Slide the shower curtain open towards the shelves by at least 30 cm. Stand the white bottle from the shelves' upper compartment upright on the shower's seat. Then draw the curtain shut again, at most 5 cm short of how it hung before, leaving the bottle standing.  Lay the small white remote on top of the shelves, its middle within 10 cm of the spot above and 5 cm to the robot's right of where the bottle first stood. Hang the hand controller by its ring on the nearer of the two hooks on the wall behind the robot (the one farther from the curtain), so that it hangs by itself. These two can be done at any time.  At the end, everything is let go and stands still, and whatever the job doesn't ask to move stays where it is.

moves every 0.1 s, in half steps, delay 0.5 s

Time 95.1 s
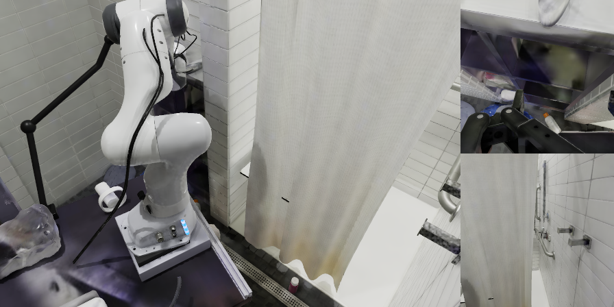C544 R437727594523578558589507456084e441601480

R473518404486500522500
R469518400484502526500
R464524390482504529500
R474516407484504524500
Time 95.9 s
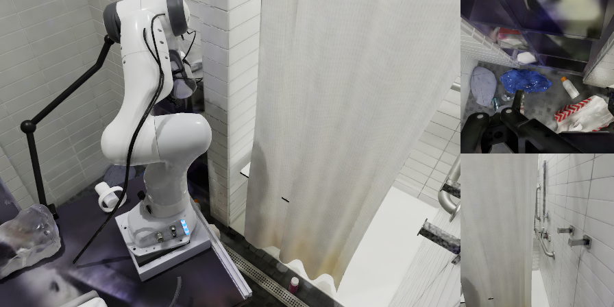C544 R428739574505586551587521456084e442601480

R458514385479514532500
R461514393480514528500
R456516391480516528500e576498493
R453516388480520528500e582504493
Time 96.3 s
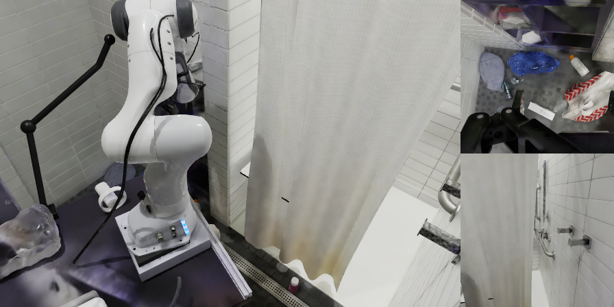C544 R423743564497589545582528450084e448601480

R457514395483518525500
R459510393483520525500
R456506393483522525500
R459504402484520524500
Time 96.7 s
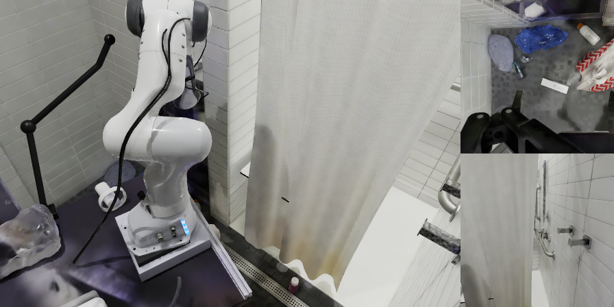C544 R417746552487591538572536440084e457601481

R455500398486522522500
R452498395486526522500
R456494402487524518500
R455490398487526518500
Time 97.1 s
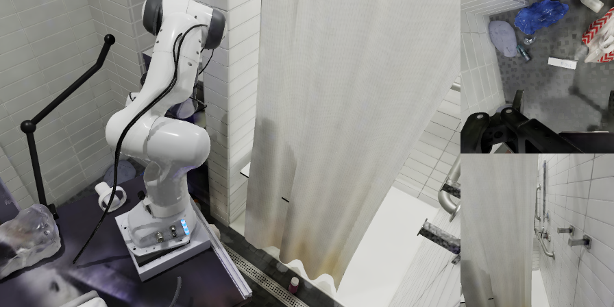C544 R410749541479592533559539429084e467603480

R453486396487528518500
R459486407489524515500
R461482403488526513500
R459478399488530513500
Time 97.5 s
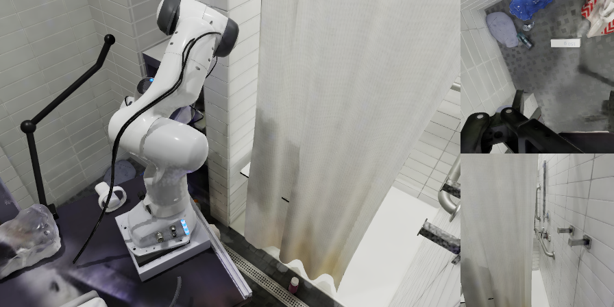C544 R403750530474592530543539419084e475606480

R465478410489524512500
R465474404488528511500
R465472401488532511500
R473474414491526508500
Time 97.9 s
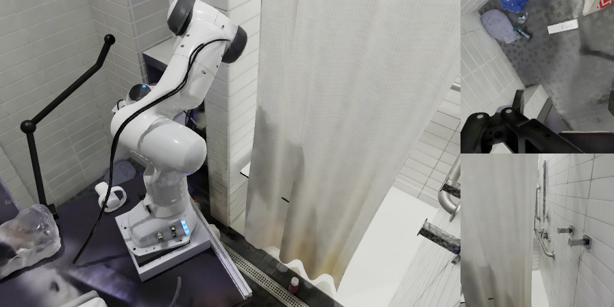C544 R396749520471591529527537411084e481608479

R471470407489528506500
R472466400486534504500
R480470412489528503500
R481466405486530501500e509482487
